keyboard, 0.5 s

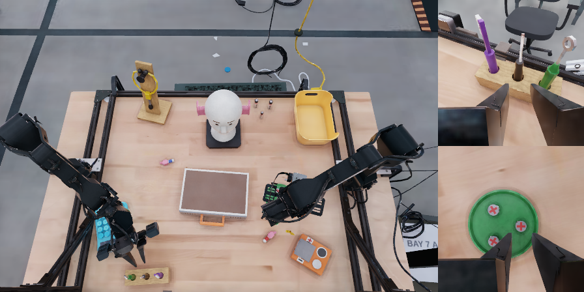R 220 979 238, 6 97 24, 96 0 -27, 22. L -250 953 49, 33 60 -73, -91 1 -41, 23. Camera 1031, -1 91 40, 100 1 0

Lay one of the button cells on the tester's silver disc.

R> d4 f23 w5
